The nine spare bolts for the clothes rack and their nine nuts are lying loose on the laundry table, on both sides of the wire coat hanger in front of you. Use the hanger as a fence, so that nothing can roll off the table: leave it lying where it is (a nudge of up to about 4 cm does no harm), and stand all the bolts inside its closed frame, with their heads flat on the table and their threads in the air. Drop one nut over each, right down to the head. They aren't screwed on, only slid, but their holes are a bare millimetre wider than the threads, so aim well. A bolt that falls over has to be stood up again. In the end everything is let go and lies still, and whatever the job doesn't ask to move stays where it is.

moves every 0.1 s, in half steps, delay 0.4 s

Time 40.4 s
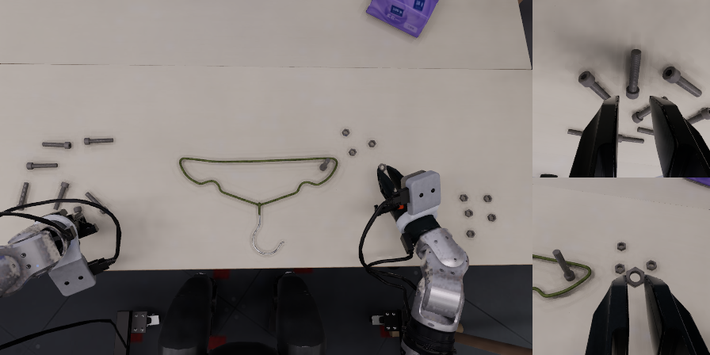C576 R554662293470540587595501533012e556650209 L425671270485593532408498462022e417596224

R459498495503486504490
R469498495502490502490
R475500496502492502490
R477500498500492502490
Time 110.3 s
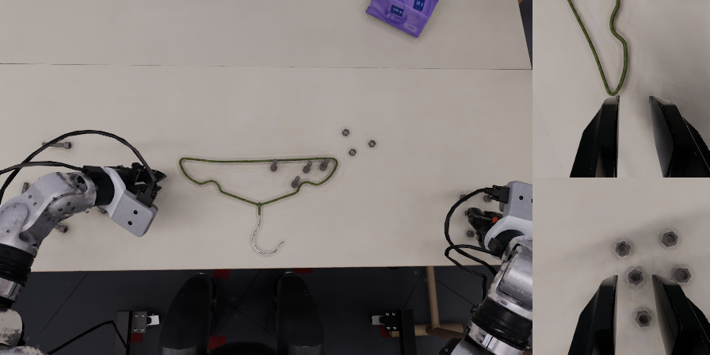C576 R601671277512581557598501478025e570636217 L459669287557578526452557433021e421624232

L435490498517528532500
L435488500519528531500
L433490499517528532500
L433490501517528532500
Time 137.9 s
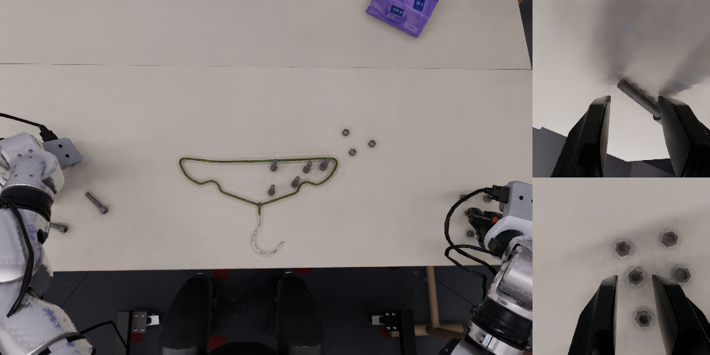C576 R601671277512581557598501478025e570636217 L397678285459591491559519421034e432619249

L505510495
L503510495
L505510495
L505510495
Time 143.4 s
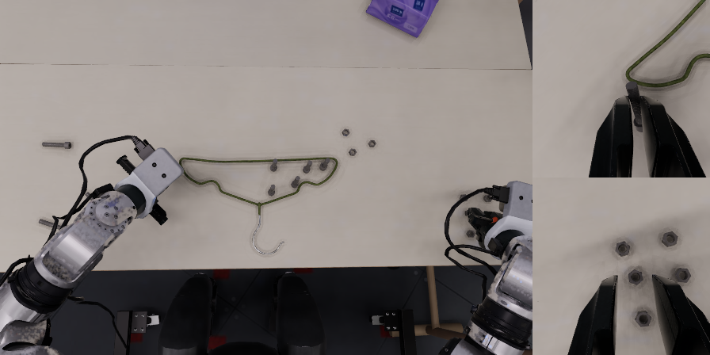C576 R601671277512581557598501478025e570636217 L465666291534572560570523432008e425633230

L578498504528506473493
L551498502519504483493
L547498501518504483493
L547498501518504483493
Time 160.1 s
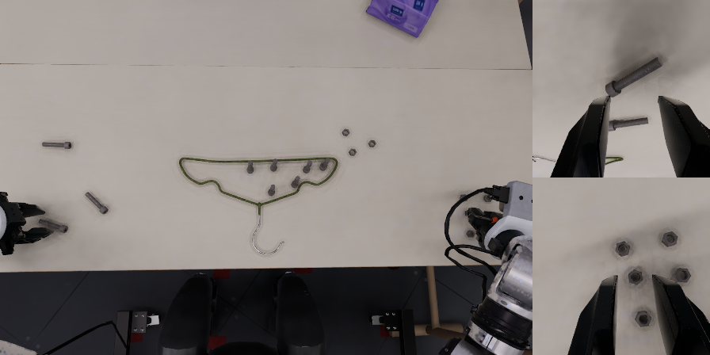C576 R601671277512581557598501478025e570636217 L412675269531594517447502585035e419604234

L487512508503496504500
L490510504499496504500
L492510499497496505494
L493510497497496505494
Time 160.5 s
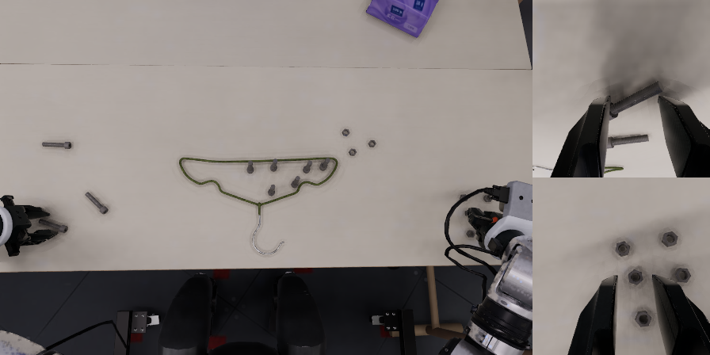C576 R601671277512581557598501478025e570636217 L411679270532593519448501585034e420609236

L493508497496496503500
L495508495494496503500
L495508495496496503500
L495510493494496503500
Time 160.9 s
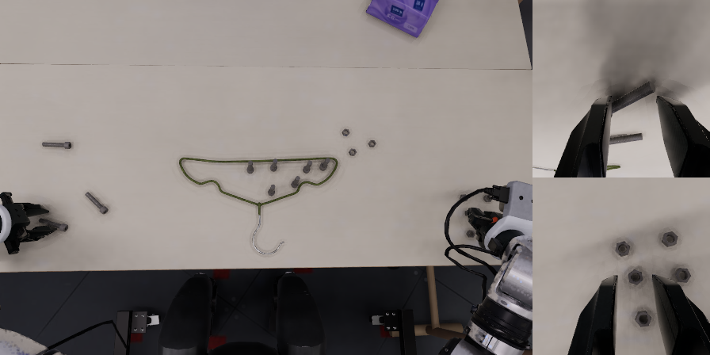C576 R601671277512581557598501478025e570636217 L411679271532592521448498585031e420610236

L495508495496498503492
L495508495496498503492
L497508494
L497508492494498501500
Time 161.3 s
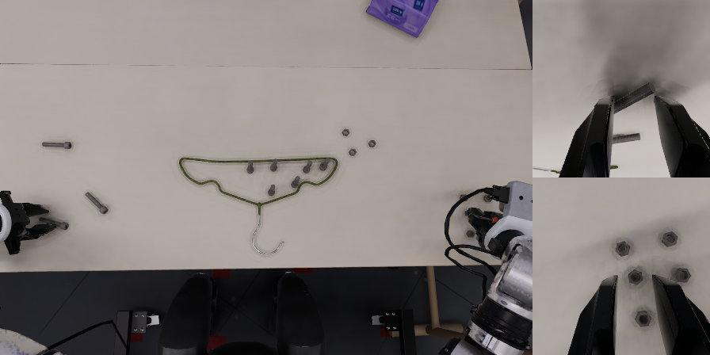C576 R601671277512581557598501478025e570636217 L411679271531592522447498585029e420610236

L497508492494498501500
L497508492494498501500
L496508490494498501492
L496508490494498501492
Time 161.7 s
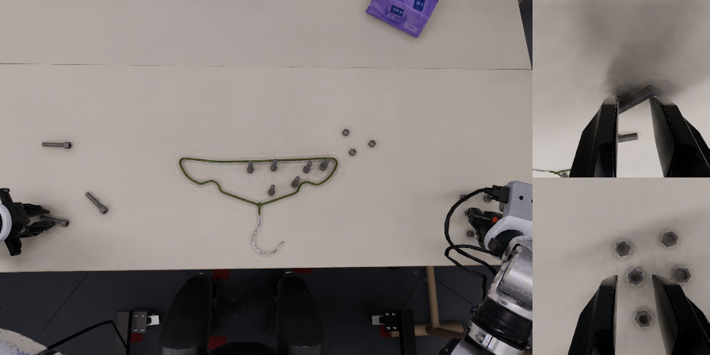C576 R601671277512581557598501478025e570636217 L410679272531592523447497585022e420610236

L496508488494498501495
L496508488492498501500
L494508489492498503500
L494508489492498503500
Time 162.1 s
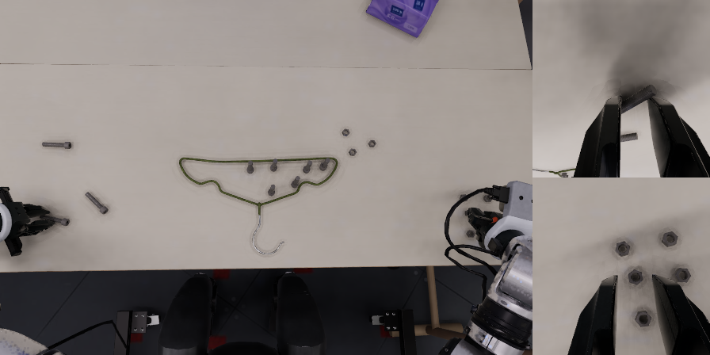C576 R601671277512581557598501478025e570636217 L410679272531592523447497585017e420610237

L496508488494498501485
L496508490494498501486
L496508488494500501494
L496508486492498501494
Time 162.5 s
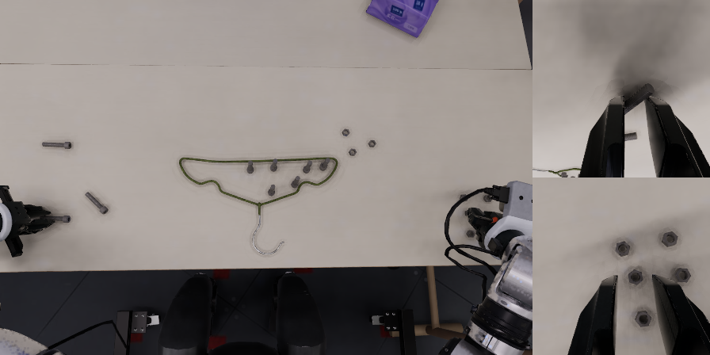C576 R601671277512581557598501478025e570636217 L410679272531592523446497584015e420610237

L496508486492498501494
L496486486492498501494
L496460488494500501494
L494464491
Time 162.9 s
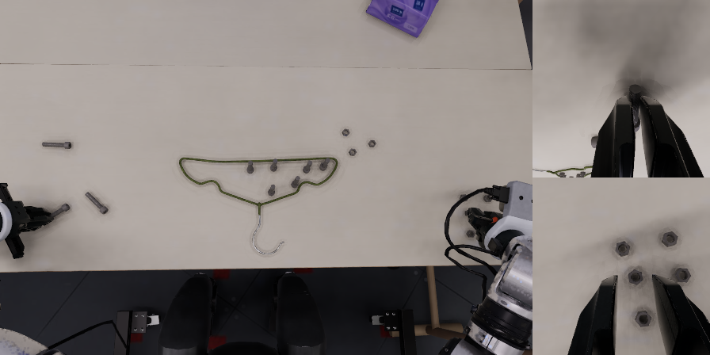C576 R601671277512581557598501478025e570636217 L410679272531592524446496584006e420610236

L489484492497498505494
L491500491494498503494
L488498498
L488496500
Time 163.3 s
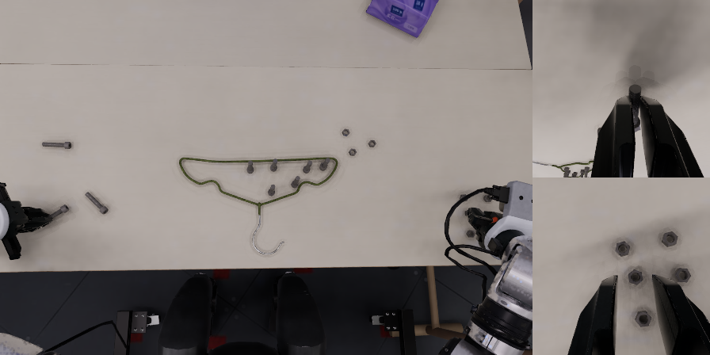C576 R601671277512581557598501478025e570636217 L411675272531592522447498585006e420607236

L486496500501496504494
L486496500501496504494
L486496500501496504494
L488496500501496504494
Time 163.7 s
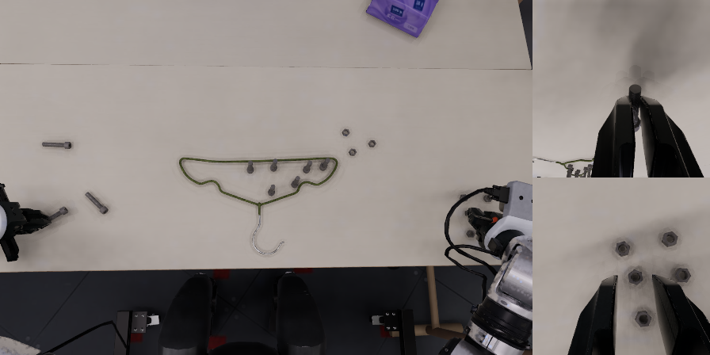C576 R601671277512581557598501478025e570636217 L412675270532593519447500585006e420606235

L488496500501496504494
L488496500
L486496502
L486496502
L486496502
L486498500
L486496502
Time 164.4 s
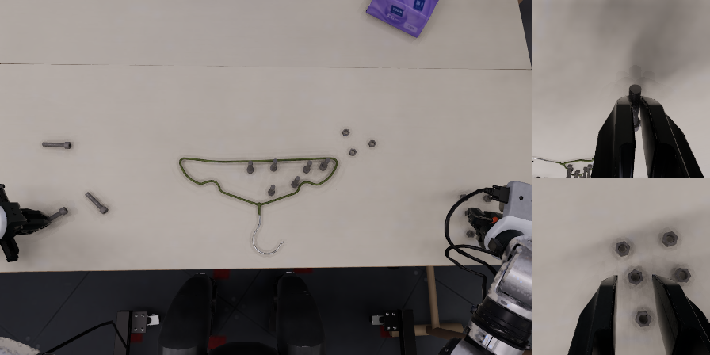C576 R601671277512581557598501478025e570636217 L411675270532593519447500585006e419605235

L488496502
L488496502
L488496502
L488496502
L488496502
L488496502
L488496502
L488496502
L488496502
L490496502
L488496502
L490496502
L490496504
L490498502
L490496504
L492498501
L492498501
L501486504503496495494
L511476506508496487494
L528468508512492474494
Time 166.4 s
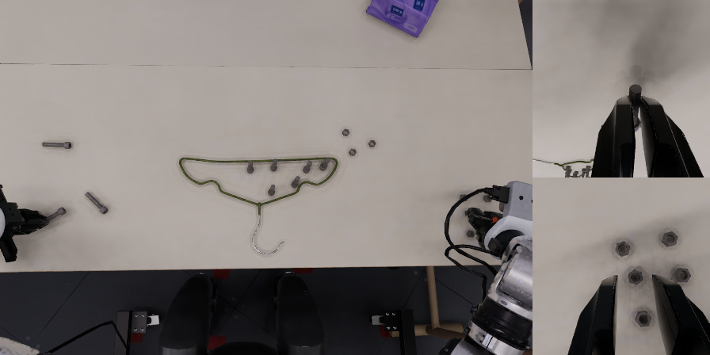C576 R601671277512581557598501478025e570636217 L411675270531593520447500585006e419605235

L538466512518490463494
L543464513518488459494
L543460517517486457494
L542458520515484457494
L539460516513482457494
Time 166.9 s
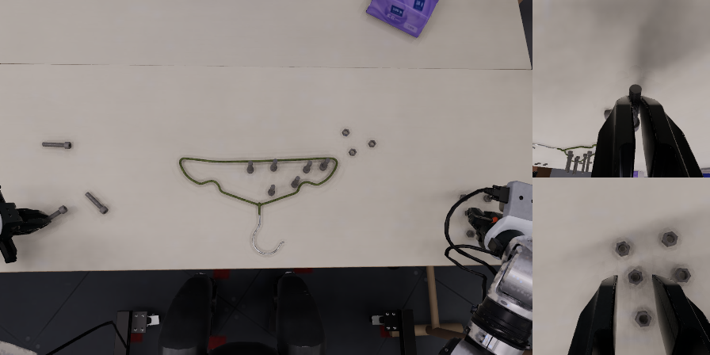C576 R601671277512581557598501478025e570636217 L414672270539589524445502583006e419605233

L539460518511480458494
L539458516509478456494
L537458514505476457494
L536460512501476457494
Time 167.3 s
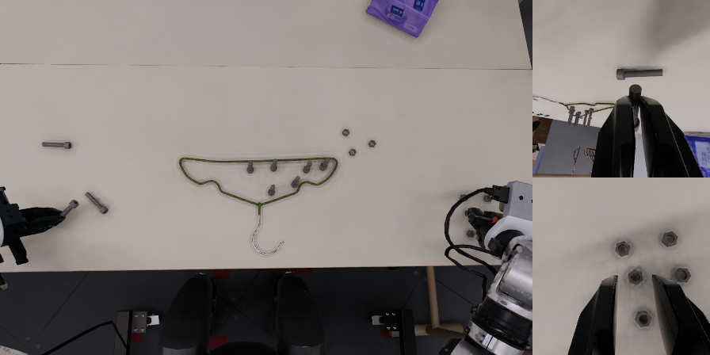C576 R601671277512581557598501478025e570636217 L421667271558574533440511579006e418606231

L536462512499476458494
L536466510497474458494
L534468511493474459494
L534470511491474459494
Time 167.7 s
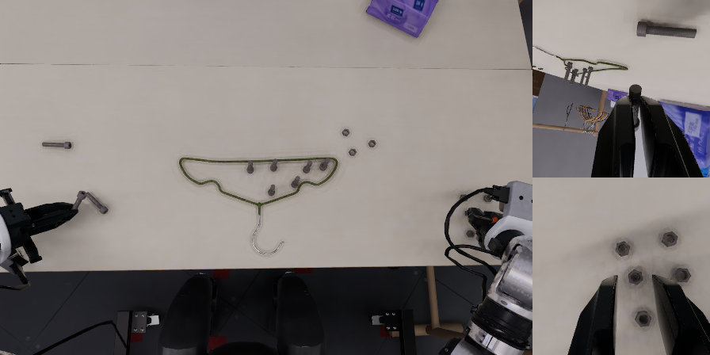C576 R601671277512581557598501478025e570636217 L429661273570557544435524572006e418605230

L534476511489474459494
L534482511490474461494
L534486511488474461494
L532490509486474462494
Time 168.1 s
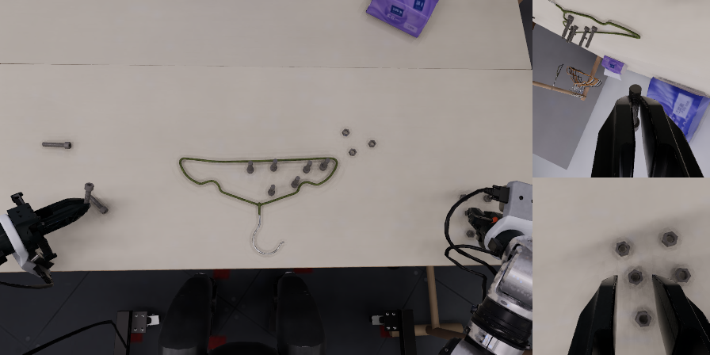C576 R601671277512581557598501478025e570636217 L435656275575540553434541562006e417604228

L532494509484474462494
L534496509482474462494
L536500508479474461494
L536504508479476461494
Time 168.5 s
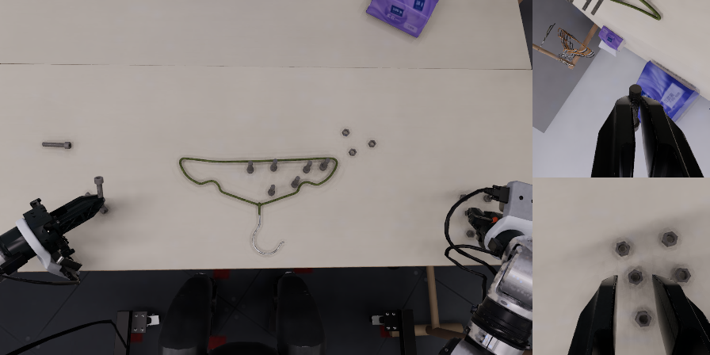C576 R601671277512581557598501478025e570636217 L442654276574527562437560549006e417603228

L536504508479476461494
L534504509478476463494
L534502507478478463494
L534502507476478463494
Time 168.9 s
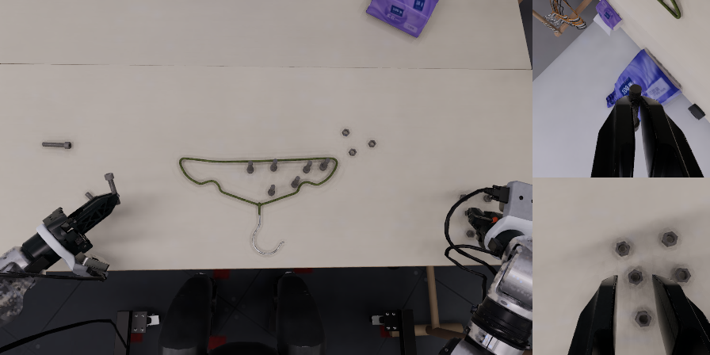C576 R601671277512581557598501478025e570636217 L447654277568519570445577533007e417604228

L534502507476478463494
L535502506474480464494
L537504506474480464494
L535504504474480464494
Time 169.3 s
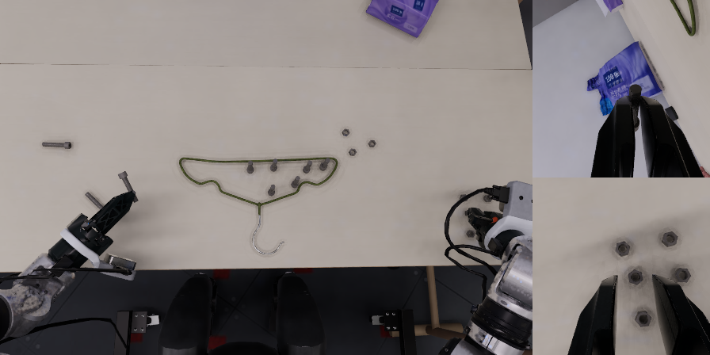C576 R601671277512581557598501478025e570636217 L453655279562515577459590515007e417607229

L537504504474482462494
L535502504474482464494
L537500506474484462494
L537500504472484462494
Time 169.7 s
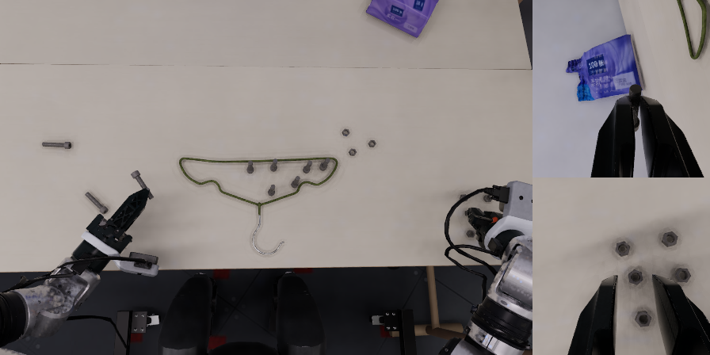C576 R601671277512581557598501478025e570636217 L458656280554516583477597497007e418609231

L539500504472484462494
L541500504472484462494
L541500504473486460494
L539500504474486462494
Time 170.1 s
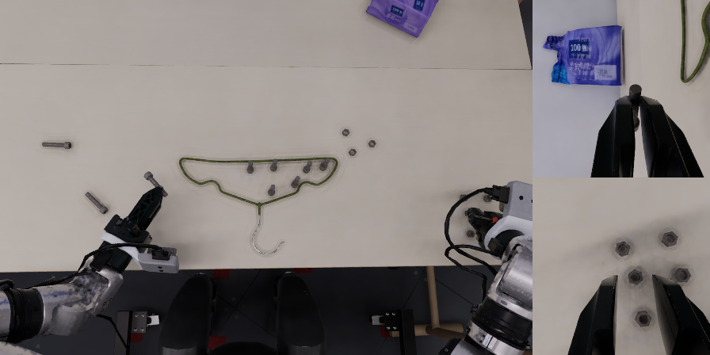C576 R601671277512581557598501478025e570636217 L463658281547520586497598479007e419612233

L541500504473488460494
L541500505473488460494
L541498505475488457494
L541498505475488457494
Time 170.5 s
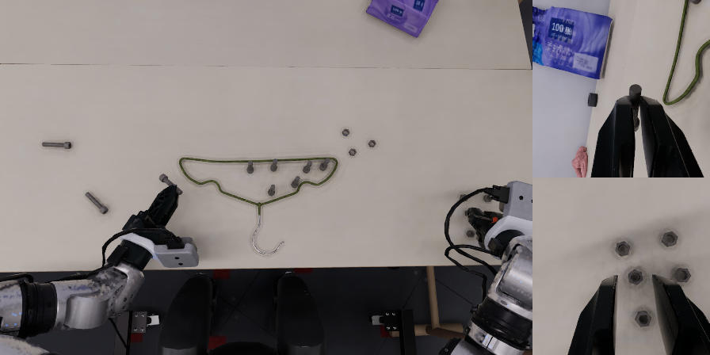C576 R601671277512581557598501478025e570636217 L469660282542525587519591464007e420616235

L541498505475488457494
L540498508475488457494
L540496508477488457494
L540494510479488457494
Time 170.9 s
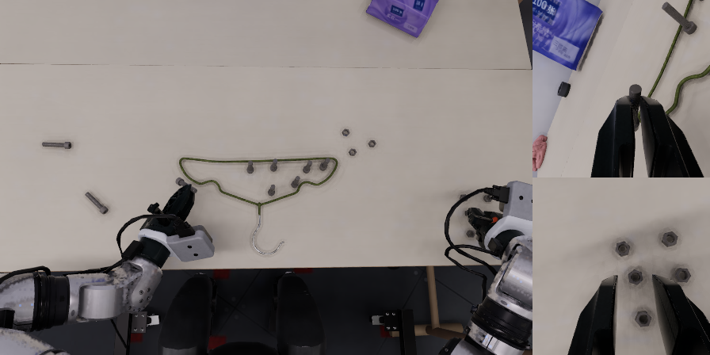C576 R601671277512581557598501478025e570636217 L474662283541531586541578452007e422619237

L542494509479488457494
L542494509481488456494
L540494510481488455494
L540494510482488454494
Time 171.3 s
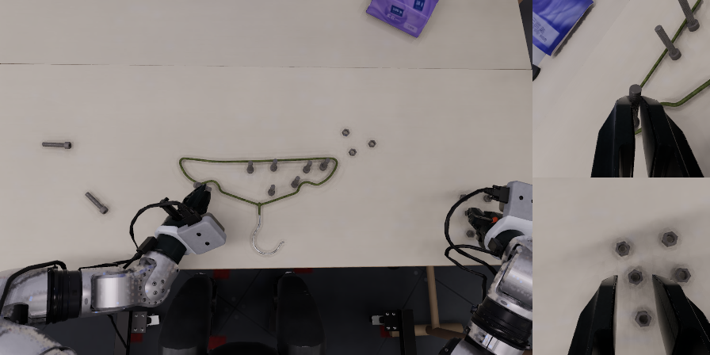C576 R601671277512581557598501478025e570636217 L480664283541536584560558445007e424623238

L538492512485488456494
L536492512487490459494
L528490512491492467494
L524488510494492473494
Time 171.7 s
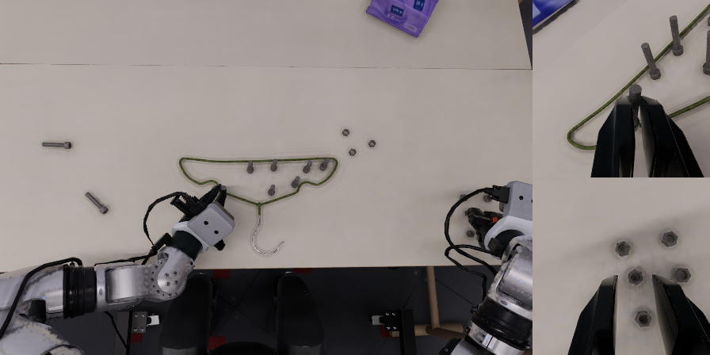C576 R601671277512581557598501478025e570636217 L487666284543538582575535444007e427628239

L522488509496494474494
L522488509496494476494
L515486508499496482494
L513488508501496484494
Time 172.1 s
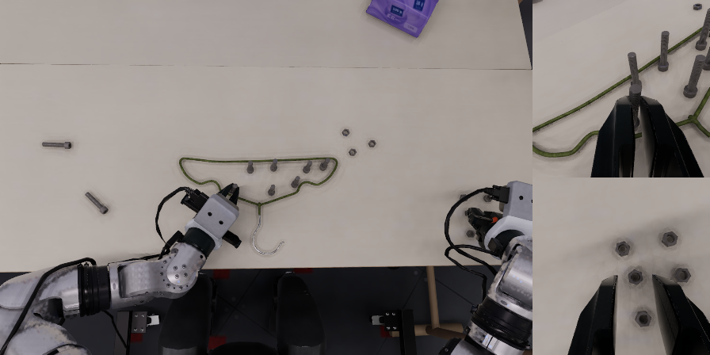C576 R601671277512581557598501478025e570636217 L492668285546537581583515446007e430633238

L513492506501496484494
L513488506502498486494
L509482507504500489494
L507480507505500493494
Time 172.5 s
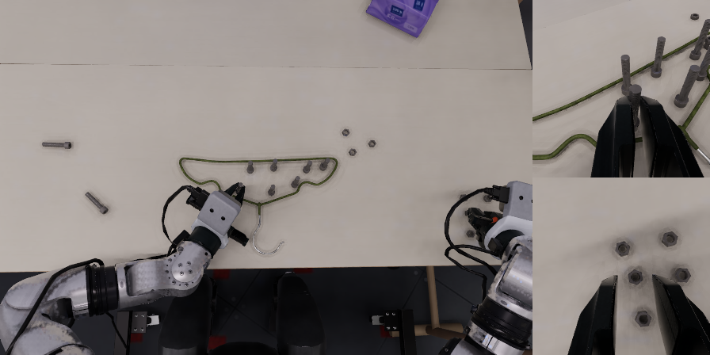C576 R601671277512581557598501478025e570636217 L494669285546536581586505449007e431636238

L505482505505498493494
L507480505505500493494
L507480505505500493494
L507480505505500493494
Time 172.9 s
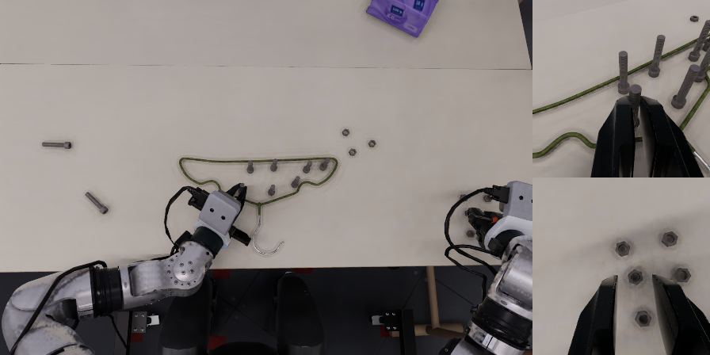C576 R601671277512581557598501478025e570636217 L495670285547536581586501450007e432637237

L507480505505500493494
L507480505505500493494
L507480505505500495494
L507480505505500495494
L507480505505500495494
L507480505505500493494
L507480505505500493494
L509482503503500493494
L507484503
L508486501
L506486501
L506486501
L506486501
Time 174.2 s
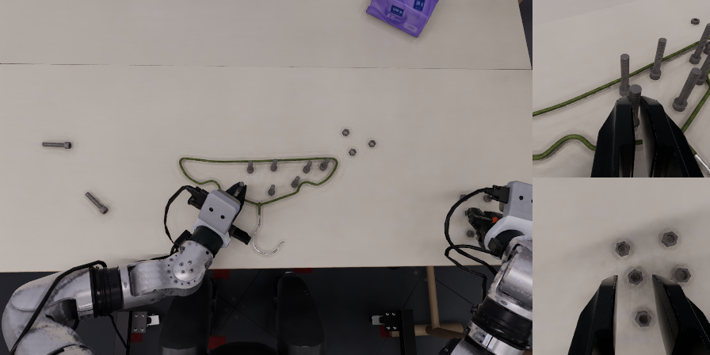C576 R601671277512581557598501478025e570636217 L495669286547535581587501450007e432637237

L507488503
L505488503
L505488503
L505488503
L505488503
L507492503
L509496505
L509496505
L507494505
L507490503
L507488503
L506488501
L506488501
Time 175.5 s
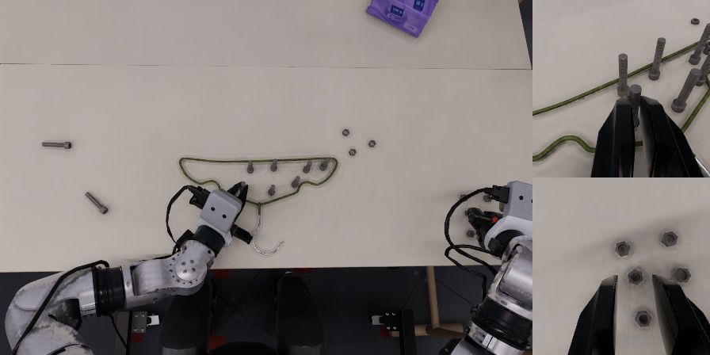C576 R601671277512581557598501478025e570636217 L495670286546535581587500450007e433638237

L506488501
L506488501
L506488501
L504490501
L504492501
L502494502
L502496500
L502496500
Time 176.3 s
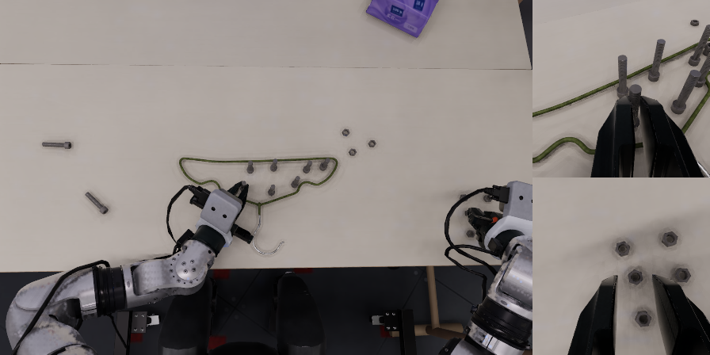C576 R601671277512581557598501478025e570636217 L495670286547534582587500450007e433638237

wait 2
L500502500
L500506500
L498510500
L496514501
L496516501
L496518501
L496514499
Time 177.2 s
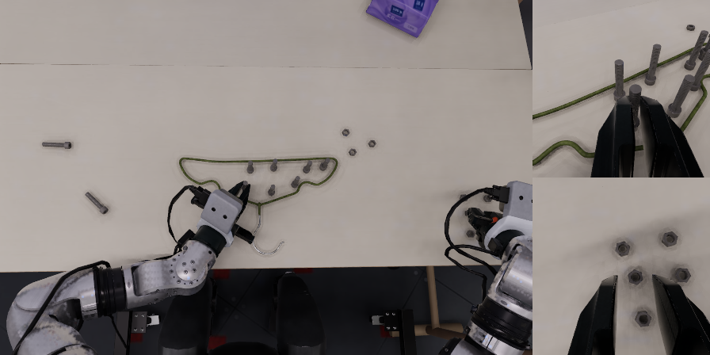C576 R601671277512581557598501478025e570636217 L496669286548533582587499450007e433638237

L498510498
L500506498
L498506498
L498506498
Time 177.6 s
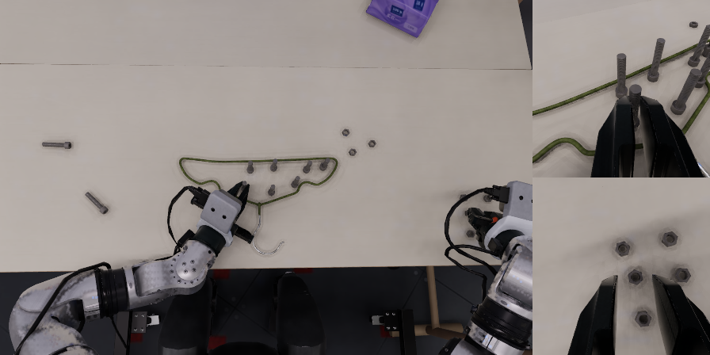C576 R601671277512581557598501478025e570636217 L496671287547532582587499450007e434639236

L498506498
L498506498
L498506498
L498506498
L498506498
L498506498
L498504498
L498504498
L498504500
L498504500
hold
L498504498
L498504498
L498504498
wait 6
L500502500500500502516
L500502500500500502516
L500502500500500500513
L503494504
L503492504
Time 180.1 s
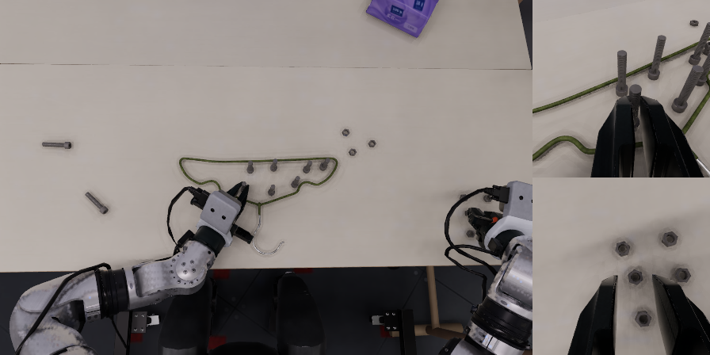C576 R601671277512581557598501478025e570636217 L496672286548532582587499450008e434639236

L505490503
L505490503
L505466503
L505442503
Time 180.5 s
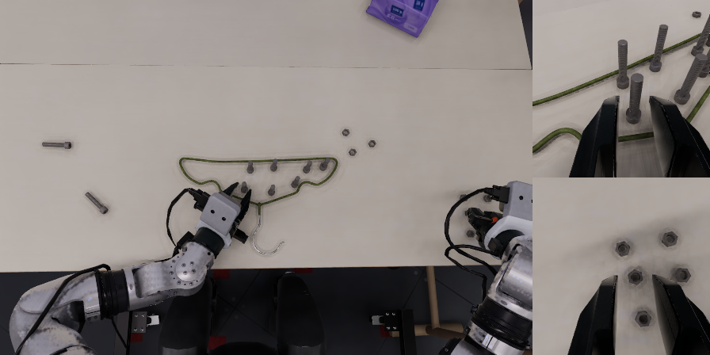C576 R601671277512581557598501478025e570636217 L495673286547534581587500450022e433639236

L498432502501496496500
L492438503499492494500
L478462500495482495500
L466478501493476493500
L449490498491466493500
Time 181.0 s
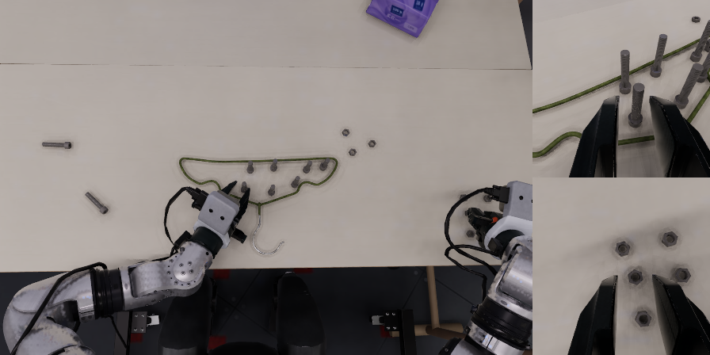C576 R601671277512581557598501478025e570636217 L494669286546535582587501450022e432637237

L437494498489460494500
L433492499487456492500
L431492499487456492500
L431494497487456492500
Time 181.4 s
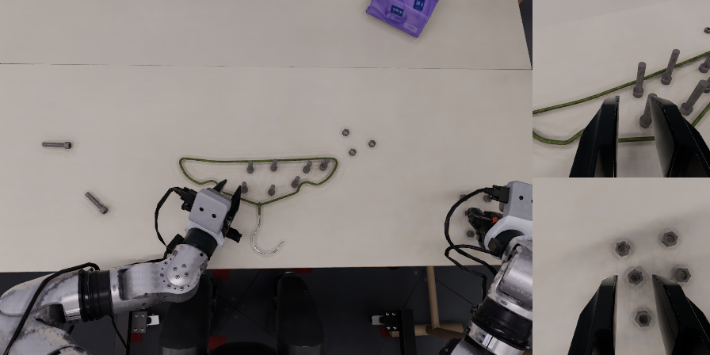C576 R601671277512581557598501478025e570636217 L489665285537538585592499460022e430635236

L431494497487454492500
L431496497489454492500
L428496495487454492500
L426498496487454492500
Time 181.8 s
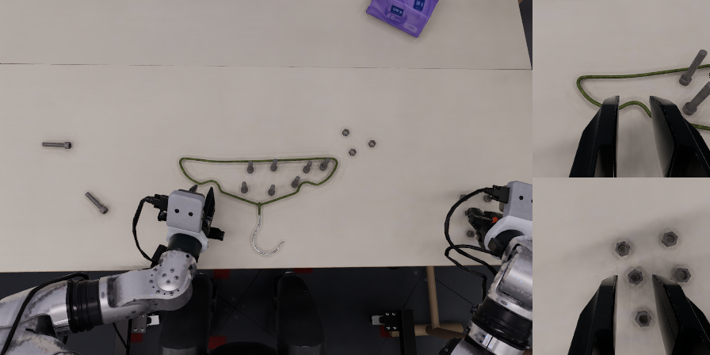C576 R601671277512581557598501478025e570636217 L477666283515546587599495485022e427634233

L428496495487456492500
L430498495487454492500
L428498495487454492500e492498487
L428500495487454492500e494498487
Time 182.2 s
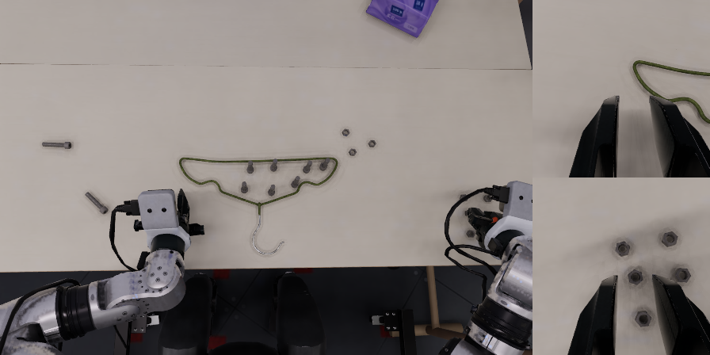C576 R601671277512581557598501478025e570636217 L464667282492554584599494513022e425633230

L424500496487454494500
L429498497489458496500
L437500496489460496500
L449498498491466497500
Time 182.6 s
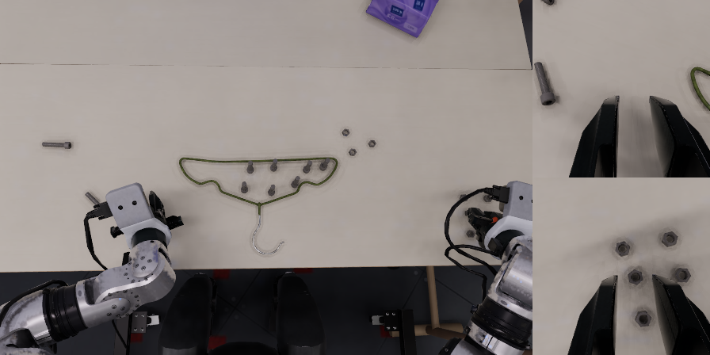C576 R601671277512581557598501478025e570636217 L452668280473563573592494539022e423632228

L457498499493472497500
L466496501497478496500
L470496503500482498500
L476498502500484498500
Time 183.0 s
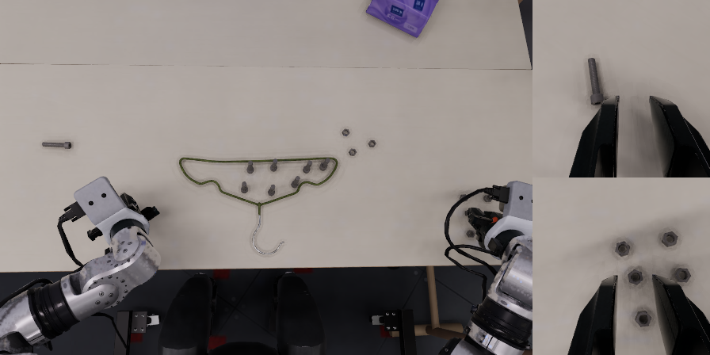C576 R601671277512581557598501478025e570636217 L440669278458569559580498560022e422630227

L483496505500488498500
L485500505500490498500
L486504504500492500500
L487504506502492500500
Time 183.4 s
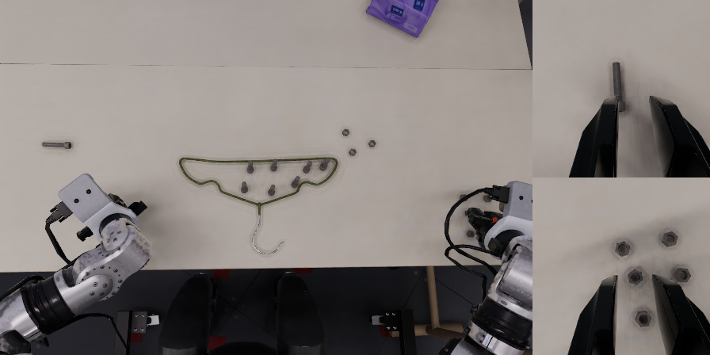C576 R601671277512581557598501478025e570636217 L435670278452571551573500569022e422629227

L489504506502492498500
L493500505504494497500
L497498505
L499496504
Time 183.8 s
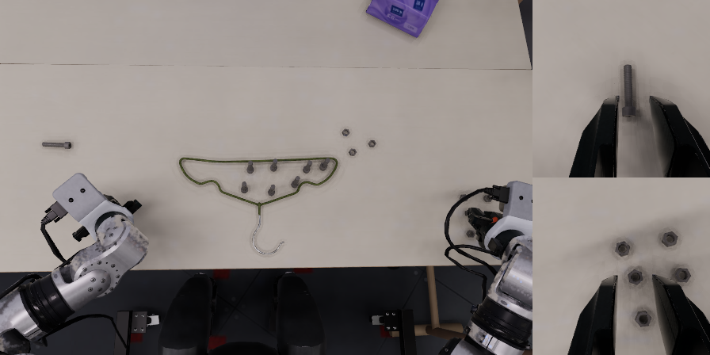C576 R601671277512581557598501478025e570636217 L433671277449572547569501572022e422629227

L499494506
L499494506
L499494506
L499494506
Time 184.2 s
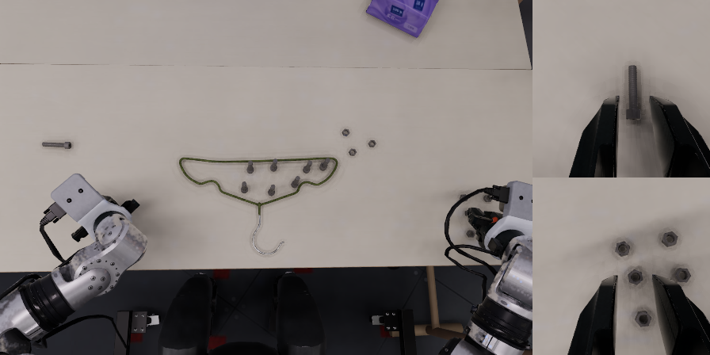C576 R601671277512581557598501478025e570636217 L432672277449573546568502573022e422630227

L497494509
L499494508
L497494507
L499494506
L497492507
L497492509
L499492508
L497492509
L499492508
L499492508
L497492509
L499492508
L497492509
L497492509
L497492509
L497492509
L497492507
L499494506
L499494506
L490502514
L483510521
L478516524
L478518524502500500500
L485524519
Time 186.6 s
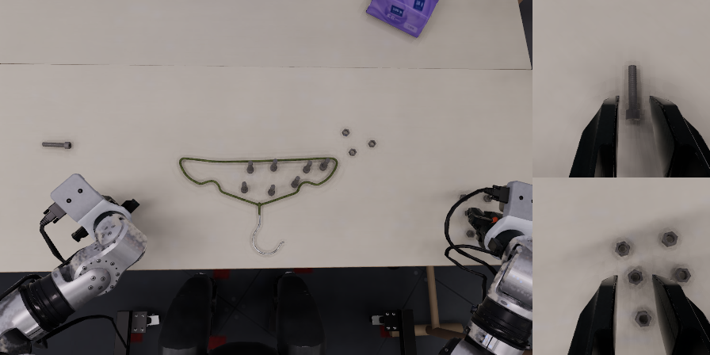C576 R601671277512581557598501478025e570636217 L432672277449573546568501574022e422630227

L494530511
L499528506e513528492
L497520507e513526490
L497510505
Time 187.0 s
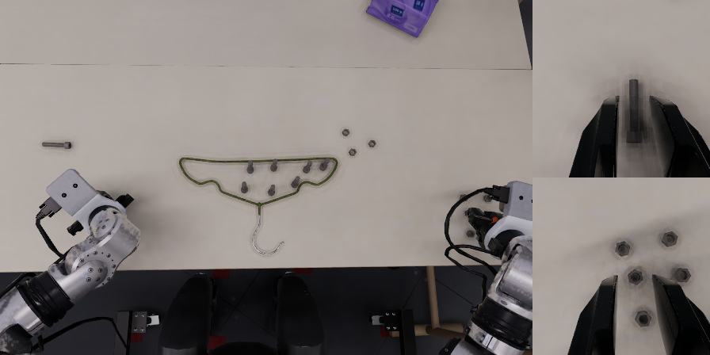C576 R601671277512581557598501478025e570636217 L428676280449572546568501574022e422630227

L498508498
L499508494
L499510494
L499510494496500501478
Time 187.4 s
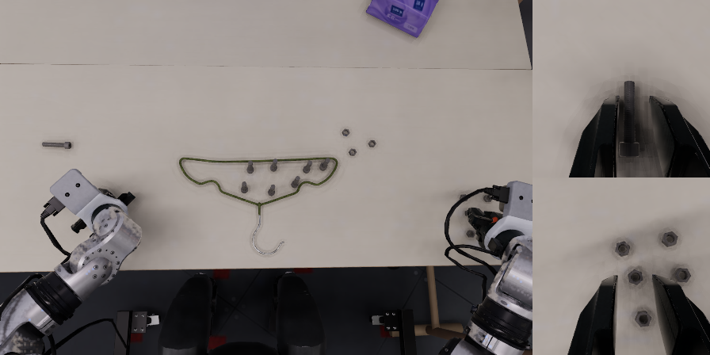C576 R601671277512581557598501478025e570636217 L428679282449571548567498574022e424634226

L499510494496500499478
L498510490494498501490
L498508490494498501494
L496508490496498501494
